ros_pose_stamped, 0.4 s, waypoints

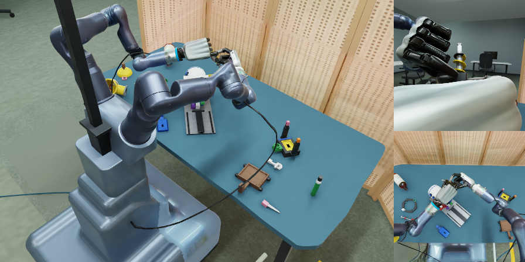R 523 39 290, -32 92 21, 95 32 4, 23, tips -10 93 117, -27 113 147, -30 77 98, -43 78 81, -58 81 72. L 515 41 294, 83 -11 -55, 26 -80 54, 23, tips -3 92 116, 15 111 146, 17 78 90, 32 83 76, 51 85 69. Camera -399 -758 994, 52 50 -69, 70 -71 1
right_pose: {position: {x: 0.5235, y: 0.0387, z: 0.2899}, orientation: {x: -0.355, y: -0.519, z: -0.464, w: 0.624}}
right_gripper: {position: 0.0232}
right_thumb: {thumb_x: -0.0100, thumb_y: 0.0928, thumb_z: 0.1169}
right_index: {index_x: -0.0271, index_y: 0.1131, index_z: 0.1467}
right_middle: {middle_x: -0.0297, middle_y: 0.0766, middle_z: 0.0977}
right_ring: {ring_x: -0.0428, ring_y: 0.0783, ring_z: 0.0812}
right_little: {little_x: -0.0584, little_y: 0.0810, little_z: 0.0722}
left_pose: {position: {x: 0.5145, y: 0.0406, z: 0.2944}, orientation: {x: 0.845, y: 0.249, z: 0.432, w: 0.191}}
left_gripper: {position: 0.0227}
left_thumb: {thumb_x: -0.0031, thumb_y: 0.0917, thumb_z: 0.1158}
left_index: {index_x: 0.0155, index_y: 0.1112, index_z: 0.1461}
left_middle: {middle_x: 0.0168, middle_y: 0.0782, middle_z: 0.0904}
left_ring: {ring_x: 0.0318, ring_y: 0.0833, ring_z: 0.0758}
left_little: {little_x: 0.0505, little_y: 0.0855, little_z: 0.0685}

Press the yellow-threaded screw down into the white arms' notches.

right_pose: {position: {x: 0.5232, y: 0.0378, z: 0.2903}, orientation: {x: -0.353, y: -0.520, z: -0.450, w: 0.635}}
right_gripper: {position: 0.0000}
right_thumb: {thumb_x: -0.0101, thumb_y: 0.0926, thumb_z: 0.1171}
right_index: {index_x: -0.0271, index_y: 0.1129, index_z: 0.1467}
right_ring: {ring_x: -0.0429, ring_y: 0.0782, ring_z: 0.0814}
left_pose: {position: {x: 0.5144, y: 0.0391, z: 0.2943}, orientation: {x: 0.846, y: 0.250, z: 0.432, w: 0.191}}
left_gripper: {position: 0.0000}
